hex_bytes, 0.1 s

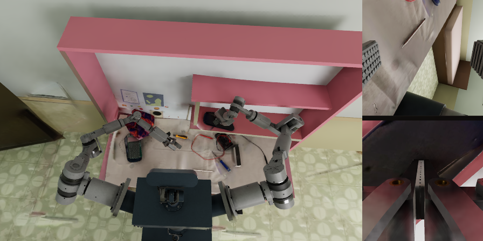R 228 1194 639, -4 91 41, -61 -35 71, 0. L -15 1310 492, 79 44 -43, 39 -90 -22, 79. Camera 1438, 0 89 47, 100 0 0

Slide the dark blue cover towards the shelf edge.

82F7F47EE800800800FFF800800800800800800000
